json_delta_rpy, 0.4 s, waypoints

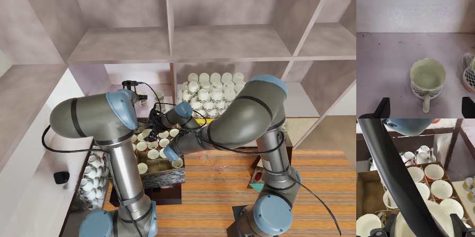R 465 170 93, 12 69 -71, 98 -18 -1, 68. L 740 241 114, 71 -4 -70, -5 -100 0, 88. Camera -124 11 942, 63 -2 -78, -7 -100 -3

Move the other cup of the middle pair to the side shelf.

{"right": {"position": {"x": 0.7, "y": 0.7, "z": 1.2}, "rotation": {"roll": 0.1, "pitch": -0.1, "yaw": -0.1}, "grip": 0.34}, "left": {"position": {"x": 73.8, "y": -14.2, "z": -49.3}, "rotation": {"roll": -0.1, "pitch": 0.5, "yaw": -1.5}}}
